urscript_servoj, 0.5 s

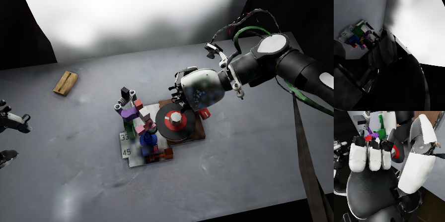R joints -23 -80 107 -104 74 -39, 530 -94 113, 16 7 -98, 32 -95 -1, 33, tips 43 103 69, 46 45 74, 27 74 4, 40 74 -9, 51 73 -27. L joints 73 -33 72 17 -68 25, 414 314 191, -20 -64 -74, 79 -56 26, 40, tips 34 -106 71, 35 -39 73, 12 -75 5, 24 -77 -10, 38 -77 -26. Camera 224 18 640, 42 -7 -90, -16 -99 0
servoj([-0.4095, -1.4028, 1.8667, -1.8104, 1.2883, -0.6740]) # right
rq_move(167) # right
set_thumb([0.043, 0.103, 0.069]) # right
set_index([0.046, 0.045, 0.074]) # right
set_middle([0.027, 0.074, 0.004]) # right
set_ring([0.040, 0.074, -0.009]) # right
set_little([0.051, 0.073, -0.027]) # right
servoj([1.2738, -0.5792, 1.2502, 0.2881, -1.1810, 0.4408]) # left
rq_move(146) # left
set_thumb([0.034, -0.106, 0.071]) # left
set_index([0.035, -0.039, 0.073]) # left
set_middle([0.012, -0.075, 0.005]) # left
set_ring([0.024, -0.077, -0.010]) # left
set_little([0.038, -0.077, -0.026]) # left

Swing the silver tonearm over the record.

servoj([-0.4130, -1.4019, 1.8641, -1.8058, 1.2747, -0.6732]) # right
rq_move(255) # right
set_thumb([0.043, 0.099, 0.068]) # right
set_index([0.046, 0.048, 0.073]) # right
rq_move(151) # left
set_thumb([0.034, -0.105, 0.071]) # left
